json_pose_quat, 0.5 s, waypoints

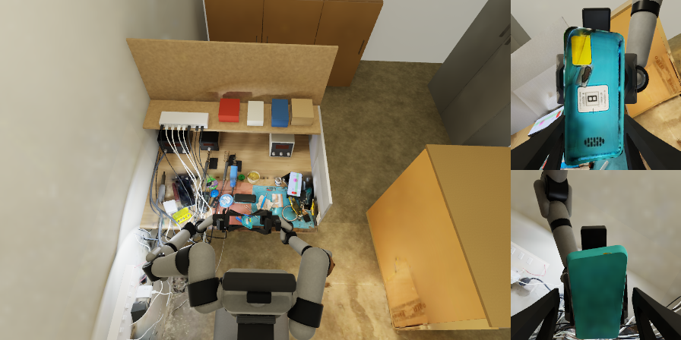R 330 31 170, -24 90 38, 85 1 52, 61. L 343 72 150, 3 -100 1, -84 -3 -54, 46. Camera -110 21 1369, 51 0 -86, 5 -100 3
{"right": {"position": [0.330, 0.031, 0.170], "rotation": [0.481, -0.196, -0.523, -0.676], "gripper": 0.061}, "left": {"position": [0.343, 0.072, 0.150], "rotation": [0.332, 0.346, -0.614, 0.627], "gripper": 0.046}}

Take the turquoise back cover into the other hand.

{"right": {"position": [0.331, 0.034, 0.175], "rotation": [0.477, -0.190, -0.526, -0.678], "gripper": 0.034}, "left": {"position": [0.343, 0.071, 0.150], "rotation": [0.332, 0.347, -0.613, 0.627], "gripper": 0.034}}
